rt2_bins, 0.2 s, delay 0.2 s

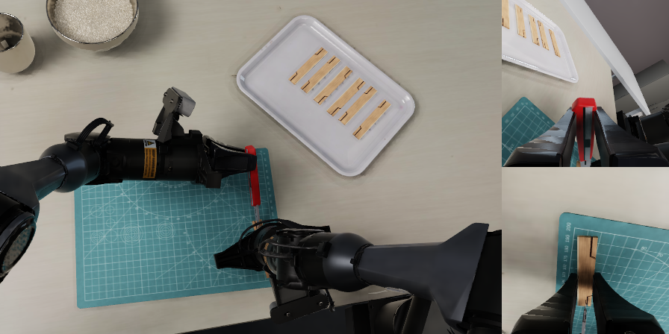R 151 -137 17, 23 1 -97, -9 100 -1, 14. L 268 -118 82, -7 -97 -22, -62 -12 77, 16. Camera -2 -1 850, 31 -15 -94, -16 -98 10

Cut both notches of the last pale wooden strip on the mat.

0 128 128 128 128 128 128 255 130 128 129 128 128 128 255
